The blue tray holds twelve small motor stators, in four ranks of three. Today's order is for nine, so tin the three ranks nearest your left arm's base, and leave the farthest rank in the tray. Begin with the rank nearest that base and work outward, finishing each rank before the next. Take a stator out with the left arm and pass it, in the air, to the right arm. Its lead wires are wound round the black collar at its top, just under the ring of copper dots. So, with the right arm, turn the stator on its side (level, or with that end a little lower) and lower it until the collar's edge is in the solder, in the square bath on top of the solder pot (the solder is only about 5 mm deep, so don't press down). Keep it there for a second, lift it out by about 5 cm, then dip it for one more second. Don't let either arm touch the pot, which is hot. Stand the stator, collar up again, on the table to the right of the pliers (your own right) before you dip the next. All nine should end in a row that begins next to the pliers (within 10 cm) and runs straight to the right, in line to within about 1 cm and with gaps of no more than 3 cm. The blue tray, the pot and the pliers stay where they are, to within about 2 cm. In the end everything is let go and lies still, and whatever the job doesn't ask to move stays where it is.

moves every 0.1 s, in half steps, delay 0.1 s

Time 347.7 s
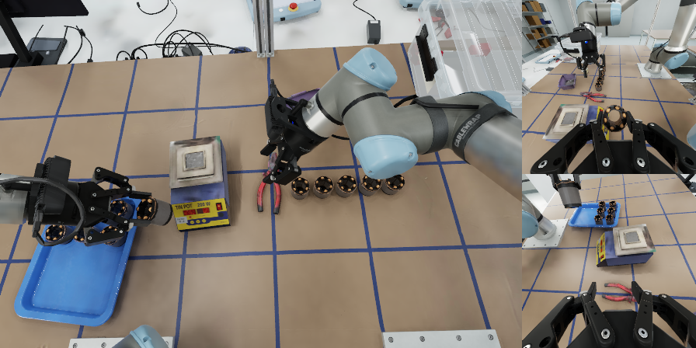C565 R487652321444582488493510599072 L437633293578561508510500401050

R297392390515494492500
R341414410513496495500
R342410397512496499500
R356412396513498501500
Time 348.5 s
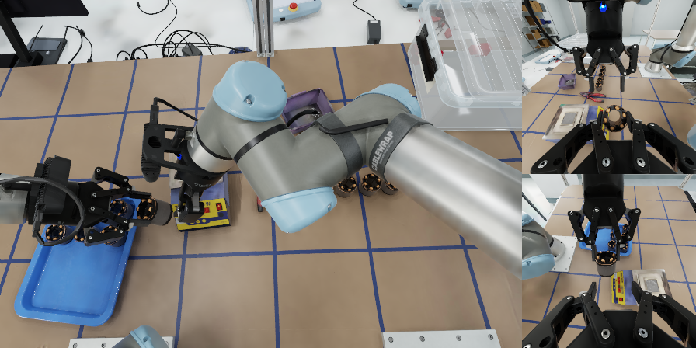C565 R447631296448585493489501599072 L437633293578561508510500401050

R477482483
R490488494
R496492499
R498494500
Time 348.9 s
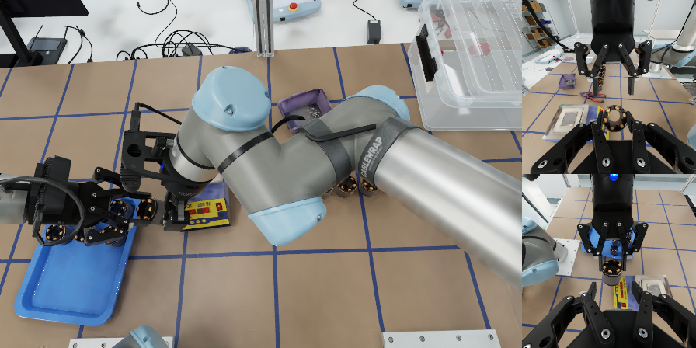C565 R445629294448585494489501599072 L437633293579561508510500401050

R499494502
hold
hold
hold
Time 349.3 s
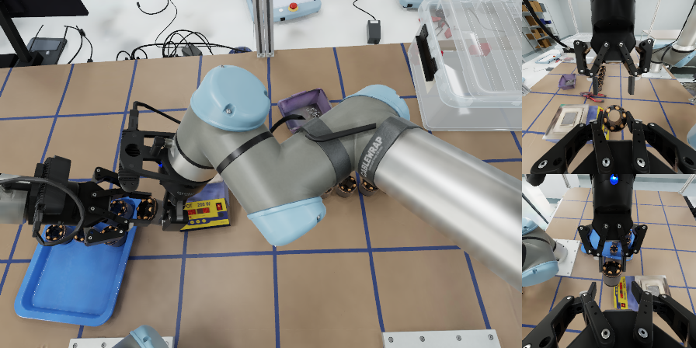C565 R445628294447585494489500599072 L437633293579561508510500401050

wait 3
R496512499
R489520497
R483530496
R478540493
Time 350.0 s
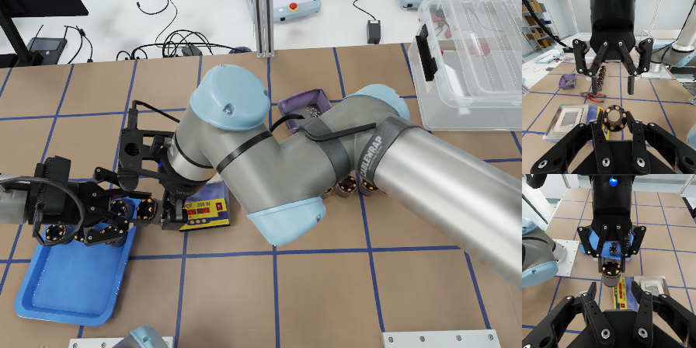C565 R444628294447585495489499599072 L437633293579561508510500401050

R474544494
R474546494
R474548494
R474546494
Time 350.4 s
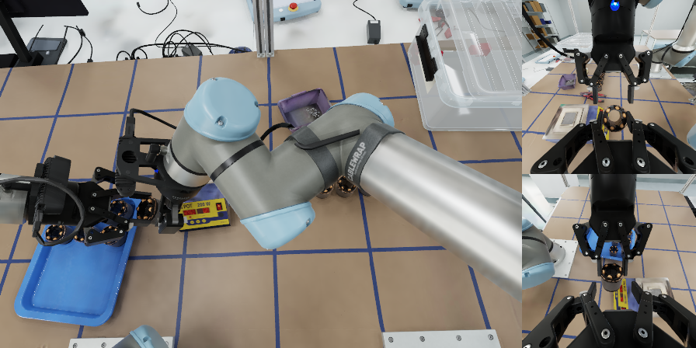C565 R441633294447585495489500599072 L437633293579561508510500401050

R478540495
R482536494
R484532496
R486526495
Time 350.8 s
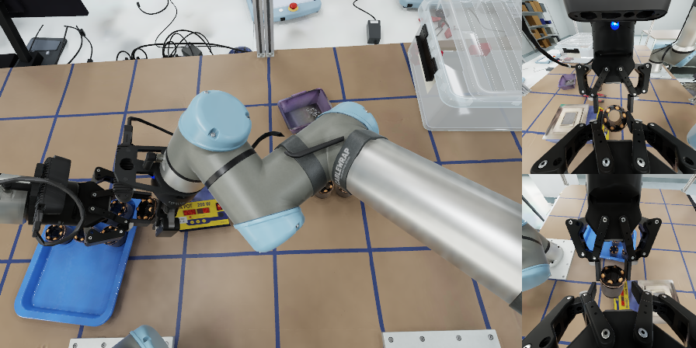C565 R438637294447585495489500599072 L437633293579561508510500401050

R489524497
R491518496
R495516497
R497512497498500499460
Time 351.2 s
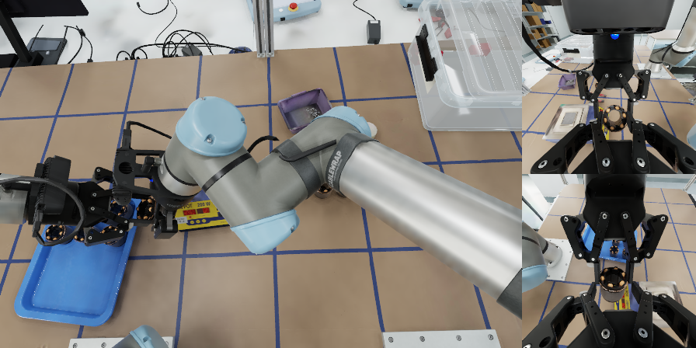C565 R437639294447585495489500599072 L437633293579561508510500401050

R497510497498500499460
R499508496498500499460
R500506498
R500504498500500500460
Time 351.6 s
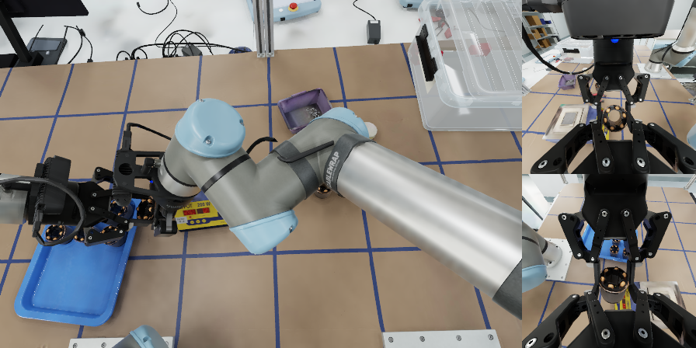C565 R437640293447585494489500599055 L437633293578561508510500401050

R500502500500500500460
R500502500500500500460 L502500500498500500521
R500502500500500500460 L502500500498500500521
R504496501 L496492499498500500521
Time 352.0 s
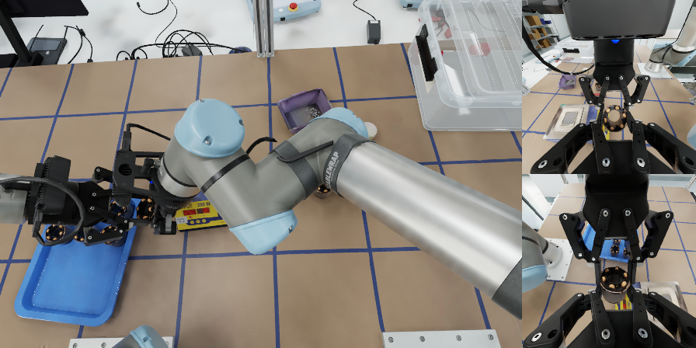C565 R437640293447585494489500599050 L437633293578562508510500401050

R509488502 L489486499500500500521
R515478502 L481478499500500500516
R519468503 L475472498
R522460505 L470468497
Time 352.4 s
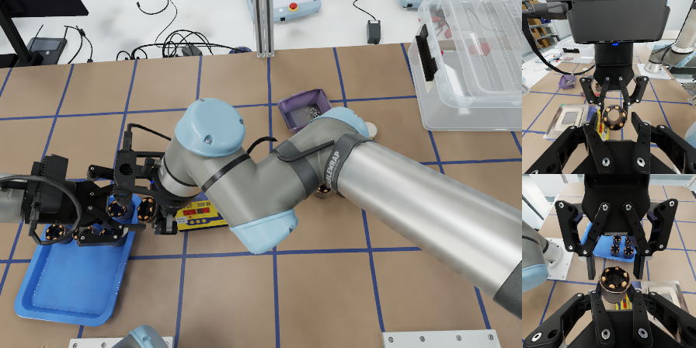C565 R438640293448585493489501599050 L436631293579561508510500401070

R524456504 L468466498
R517464504 L475474498
R513474503 L483482498
R507482502 L489490499
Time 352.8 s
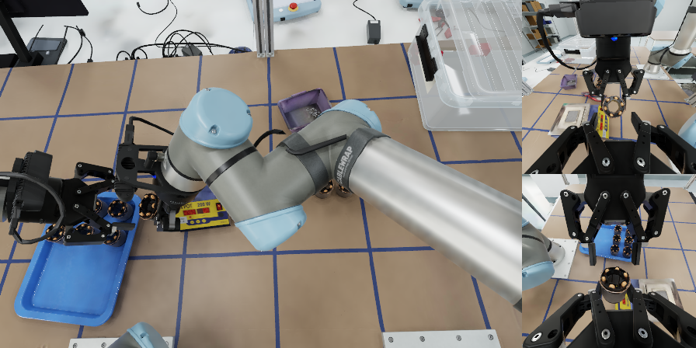C565 R440636293448585493489501599050 L433628293578561508510500401070

R504488501 L494494500
R502492501 L496498501
R502492501
R500494502
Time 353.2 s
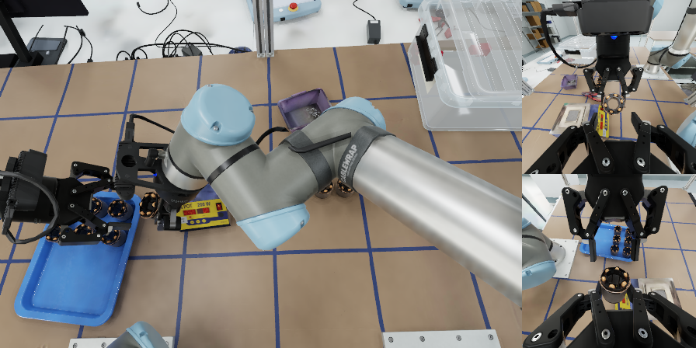C565 R441635293448585494489501599050 L432627293578561508510500401070

R500496502
hold
hold
hold
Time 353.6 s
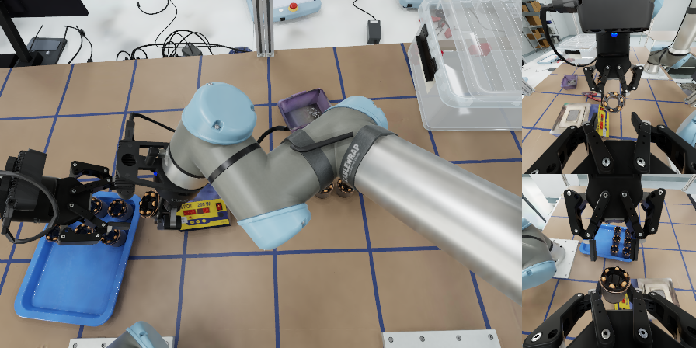C565 R441634294447585494489500599050 L432627293578562508510500401070

hold
L493512498503506503500
L470546497508522515500
L435594496516546529500
L393646494524572546500
L353692496527598557500
L321720500529616565500
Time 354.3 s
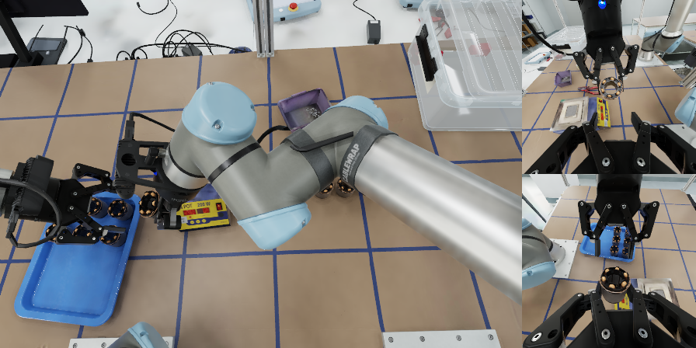C565 R441634294447585494489500599050 L423639293570572498489507401070

L352676502521594550500
L343676506517598551500
L344664512512596547500
L349650513509592545500
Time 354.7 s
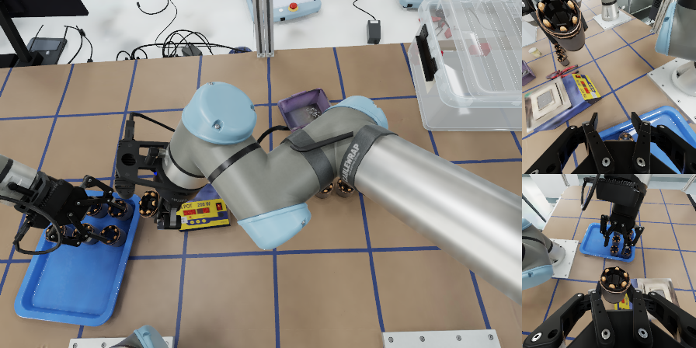C565 R441634294447585494489500599050 L406660293549585482451509413070

L375622513505576536500
L414582509502552524500
L448550507501532514500
L474526502500516508500
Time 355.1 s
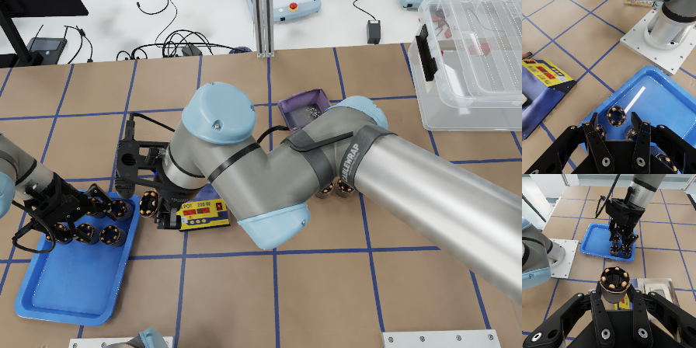C565 R441634294447585494489500599050 L390675295527592472425502434070

L490512500501508504500
L496506499
hold
hold
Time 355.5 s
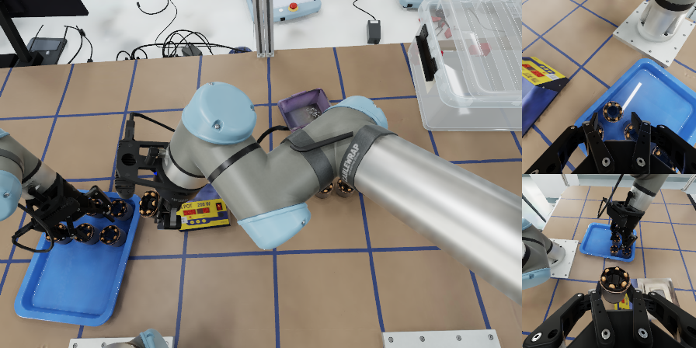C565 R441634294447585494489500599050 L388677295523593471422500437070

R500504502504498499490
R501512514511494493490
R504526532521486486490
R508542556536476479490
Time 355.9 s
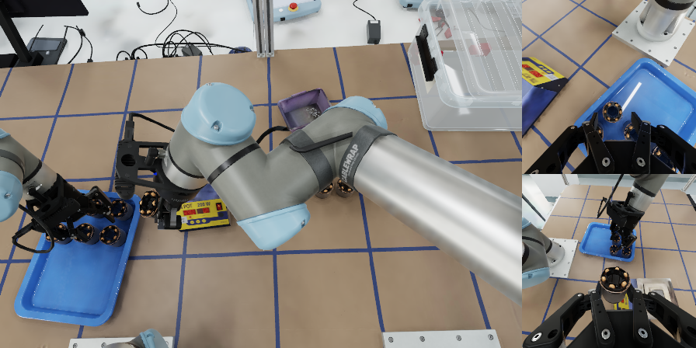C565 R441635294448585495488499599050 L388678295523593471422500438070

R509556578548466469490
R513566600560456458490
R517572617567446448490
R521572631571438439490
